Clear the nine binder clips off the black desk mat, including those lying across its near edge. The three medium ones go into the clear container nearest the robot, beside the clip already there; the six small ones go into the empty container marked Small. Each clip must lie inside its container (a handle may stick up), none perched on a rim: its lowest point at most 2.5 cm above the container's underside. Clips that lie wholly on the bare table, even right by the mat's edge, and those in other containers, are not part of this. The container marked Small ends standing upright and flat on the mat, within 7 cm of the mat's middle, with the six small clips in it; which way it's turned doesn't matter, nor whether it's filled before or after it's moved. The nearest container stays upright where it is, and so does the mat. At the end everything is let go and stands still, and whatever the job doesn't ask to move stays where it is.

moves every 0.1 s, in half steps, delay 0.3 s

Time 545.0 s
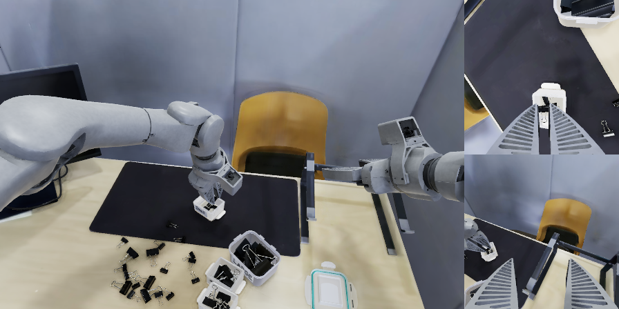C540 R563632394475566571593496536089e625604274 L494682417507597523440523423016e444559332

L496516500500500502514
L494508502500500502506
L494502502
L496502500
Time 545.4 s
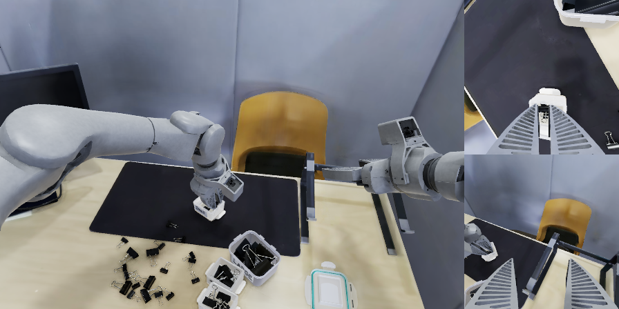C540 R563632394475566571593496536089e625604274 L494687417507597523441523423018e445562332

L496502500
L496502500
L496502500
L498486500
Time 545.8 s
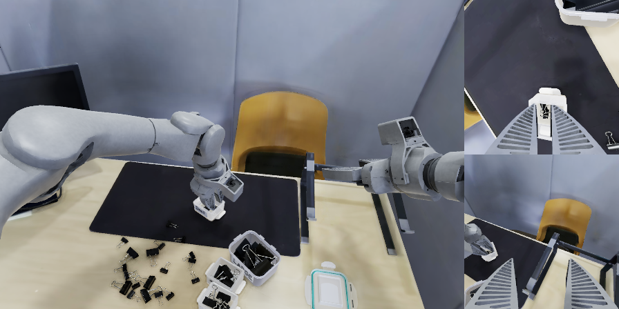C540 R563632394475566571593496536089e625604274 L494687417507597523441523423022e446562332

L498470500
L482454497500500500506
L467448493502500498506
L474464496502498498505
L488482505
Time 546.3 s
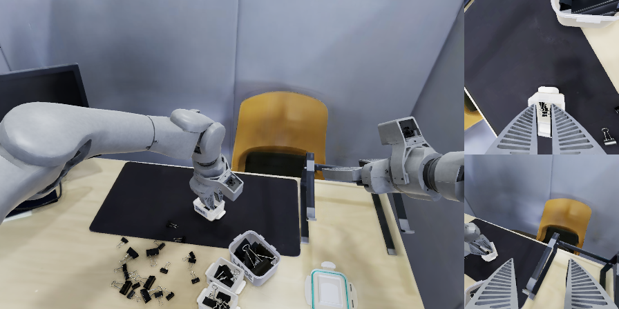C540 R563632394475566571593496536089e625604274 L493685416506597523440522423023e445560332

L498494504
L500496504
L500494504
L500494504
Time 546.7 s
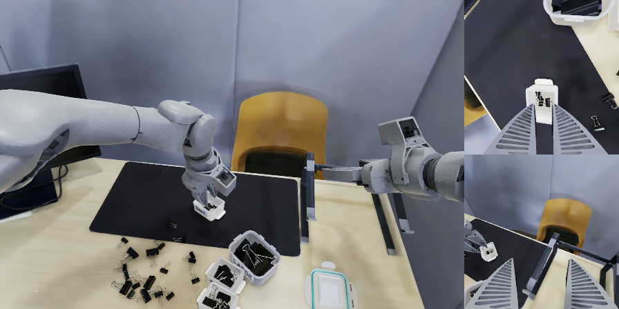C540 R563632394475566571593496536089e625604274 L490680415507597523440522423027e440556331

L500496502
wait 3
L478506496494494502500e502502500
L426518480482474503500e500504502
L381528461470456504500e496508502
L366518452466448503500e494508500
